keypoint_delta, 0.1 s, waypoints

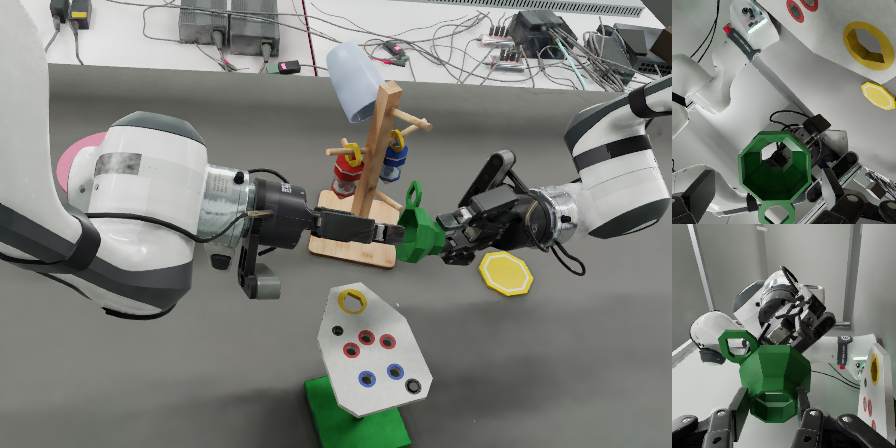R 207 518 440, -89 -18 -43, -17 98 -6, 41. L 138 505 428, 98 18 6, -17 73 66, 85. Camera 787, 11 75 65, 99 -14 0

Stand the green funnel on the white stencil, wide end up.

R502501498493537498507458503 L512505505500503500499495496
